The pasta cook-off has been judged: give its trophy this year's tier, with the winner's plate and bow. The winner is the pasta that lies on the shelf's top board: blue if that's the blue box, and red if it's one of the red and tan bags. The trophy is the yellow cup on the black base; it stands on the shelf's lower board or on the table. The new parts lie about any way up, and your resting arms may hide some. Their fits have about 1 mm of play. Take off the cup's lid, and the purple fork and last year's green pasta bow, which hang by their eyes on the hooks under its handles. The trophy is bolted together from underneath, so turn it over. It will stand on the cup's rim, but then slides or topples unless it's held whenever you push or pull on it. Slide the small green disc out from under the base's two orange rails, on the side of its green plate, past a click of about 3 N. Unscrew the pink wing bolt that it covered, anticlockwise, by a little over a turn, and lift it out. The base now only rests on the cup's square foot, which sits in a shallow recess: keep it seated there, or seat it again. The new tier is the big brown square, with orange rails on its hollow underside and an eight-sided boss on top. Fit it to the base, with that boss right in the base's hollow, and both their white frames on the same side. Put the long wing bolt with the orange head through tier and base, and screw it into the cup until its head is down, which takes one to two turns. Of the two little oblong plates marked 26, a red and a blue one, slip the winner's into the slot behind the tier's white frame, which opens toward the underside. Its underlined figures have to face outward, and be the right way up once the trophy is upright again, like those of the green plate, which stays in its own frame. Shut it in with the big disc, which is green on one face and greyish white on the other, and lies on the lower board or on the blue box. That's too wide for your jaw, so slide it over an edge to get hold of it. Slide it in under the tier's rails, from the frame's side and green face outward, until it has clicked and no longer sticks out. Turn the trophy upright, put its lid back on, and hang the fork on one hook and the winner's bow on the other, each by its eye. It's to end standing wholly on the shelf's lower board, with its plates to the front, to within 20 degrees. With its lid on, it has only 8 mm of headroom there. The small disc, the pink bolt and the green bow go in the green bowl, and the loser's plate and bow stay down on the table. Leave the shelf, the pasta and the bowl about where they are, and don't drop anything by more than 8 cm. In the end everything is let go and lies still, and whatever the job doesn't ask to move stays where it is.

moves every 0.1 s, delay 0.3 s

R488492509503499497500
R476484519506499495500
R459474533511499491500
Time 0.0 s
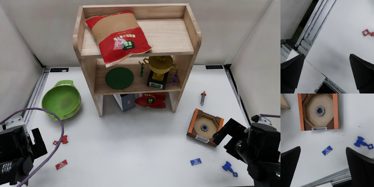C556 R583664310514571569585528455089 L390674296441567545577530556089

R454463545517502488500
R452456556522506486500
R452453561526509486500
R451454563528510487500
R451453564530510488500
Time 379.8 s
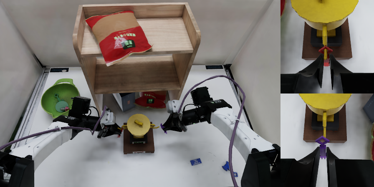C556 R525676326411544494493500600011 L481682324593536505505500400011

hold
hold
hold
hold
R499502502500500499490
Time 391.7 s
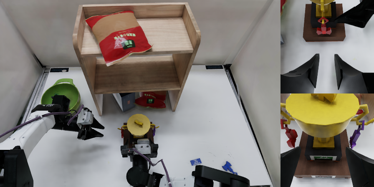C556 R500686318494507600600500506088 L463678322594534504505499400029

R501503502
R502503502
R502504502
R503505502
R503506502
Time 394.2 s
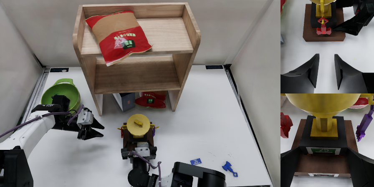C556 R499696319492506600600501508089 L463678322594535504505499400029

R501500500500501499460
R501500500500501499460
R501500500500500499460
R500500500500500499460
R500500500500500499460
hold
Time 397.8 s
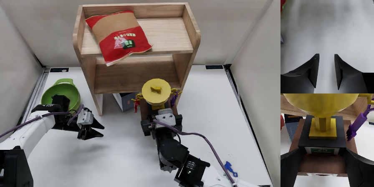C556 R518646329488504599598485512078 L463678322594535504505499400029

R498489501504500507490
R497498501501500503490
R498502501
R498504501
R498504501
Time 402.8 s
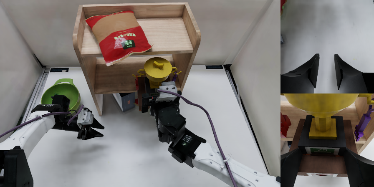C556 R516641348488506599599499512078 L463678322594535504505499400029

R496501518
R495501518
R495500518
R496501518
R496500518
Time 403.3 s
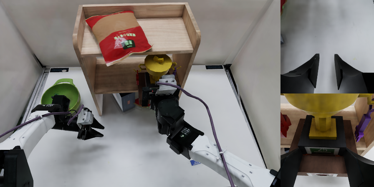C556 R516641354489507599599500511078 L463678322594535504505499400029

R496500518
R496500518
R496500518
R496500518
R496499518
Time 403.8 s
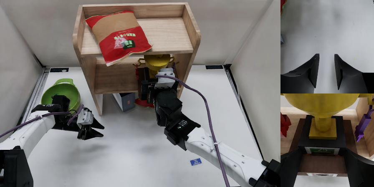C556 R515641361489508599599500511078 L463678322594535504505499400029

R496499518
R496499518
R496499517
R496499513
R496499511
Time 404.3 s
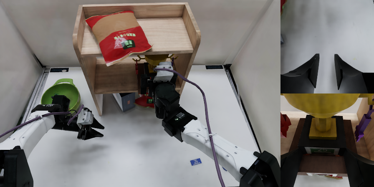C556 R515641368489508599599500511078 L463678322594535504505499400029

R496499509
R496499510
R497499510
R497500509
R498502508
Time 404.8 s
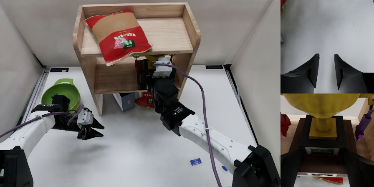C556 R514641373489508599599500511078 L463678322594535504505499400029

R498502506
R498502504
R498502503
R498502503
R497502503
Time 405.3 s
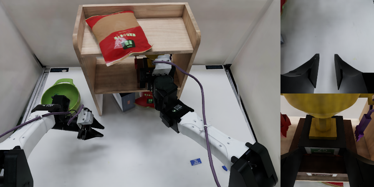C556 R514641375489508599599500512078 L463678322594535504505499400029

R498502503
R498502503
R498501502
R499501501
hold
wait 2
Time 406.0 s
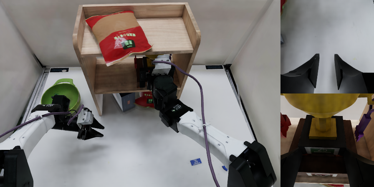C556 R514641375488507599599500512078 L463678322594535504505499400029

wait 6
R499502499500500499514
R499501499500500499511
R500502500500500499511
R500507499
R501513498496500498500
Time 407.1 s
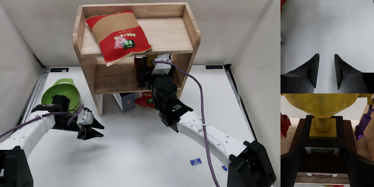C556 R513640376488504599599500512087 L463678322594535504505499400029

R501515498495500497500
R501515497495500497500
R501512496495500498500
R501509495496500498500
R501505491497500499500
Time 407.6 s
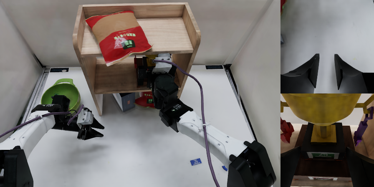C556 R513638376488503599599501512088 L463678322594535504505499400029

R501502488
R501500485
R503498482
R503494479
R503493477
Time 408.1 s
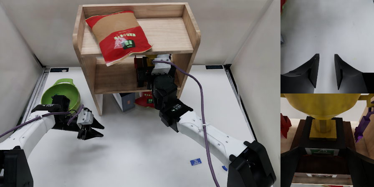C556 R514641375488506599599499512088 L463678322594535504505499400029

R504493470
R506494465
R506495470
R506494472
R507495476500503501500
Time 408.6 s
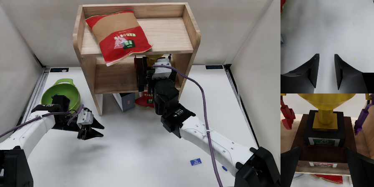C556 R514641368486507599599498514088 L463678322594535504505499400029

R507500475499503501500
R507499476
R506499482
R507499485500503501500
R506501487500503501500
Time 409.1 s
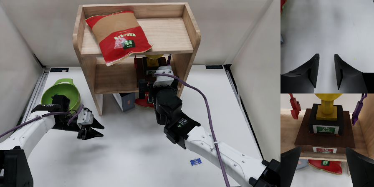C556 R514639359486507599599498514088 L463678322594535504505499400029

R505502486
R505500485
R506498484
R506499485
R506500489
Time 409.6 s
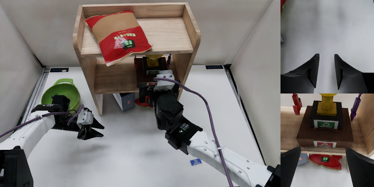C556 R514639356487506599599498513088 L463678322594535504505499400029

R505501492
R505502494
R505502494
R504502494
R504502495
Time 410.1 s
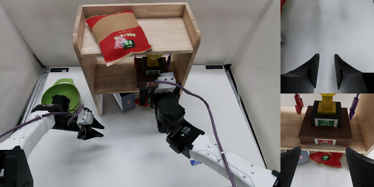C556 R515638354487506599599498513088 L463678322594535504505499400029

R502500497
hold
hold
hold
hold
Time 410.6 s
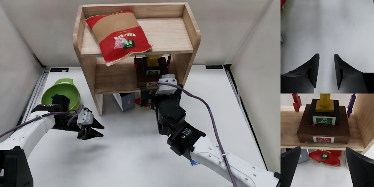C556 R516638352489506599599499511088 L463678322594535504505499400029

hold
hold
hold
hold
hold
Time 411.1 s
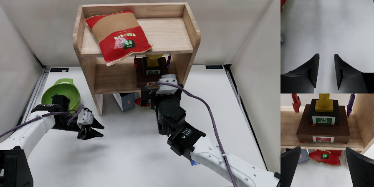C556 R516638352489506599599499511088 L463678322594535504505499400029

hold
hold
hold
hold
hold
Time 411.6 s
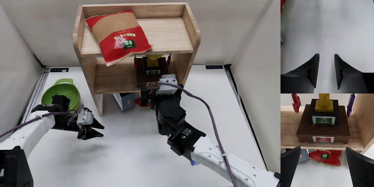C556 R516638352489506599599499511088 L463678322594535504505499400029

done
